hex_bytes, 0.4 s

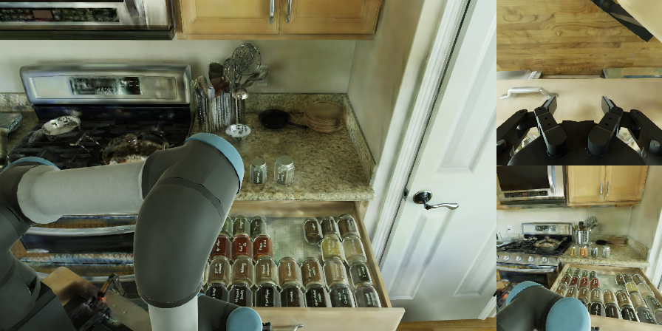R -7 993 534, 0 89 46, -100 0 1, 75. Camera 917, 0 61 79, 100 0 0

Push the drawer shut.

70B7FF8828008008001EC
